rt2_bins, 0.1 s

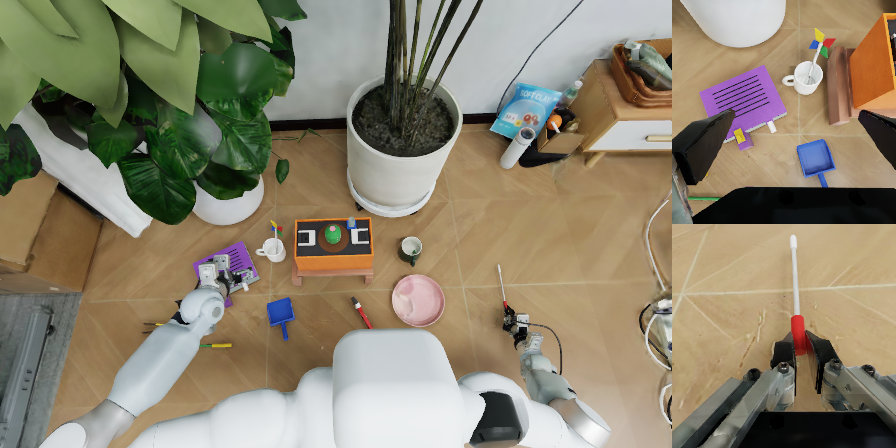R 317 -597 35, 82 -6 -56, -8 -100 0, 11. L 422 383 391, 61 -1 -79, -2 -100 0, 100. Camera 44 59 1506, 41 0 -91, -5 -100 -2

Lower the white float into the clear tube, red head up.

0 128 129 139 128 128 128 255 128 128 128 128 128 128 0
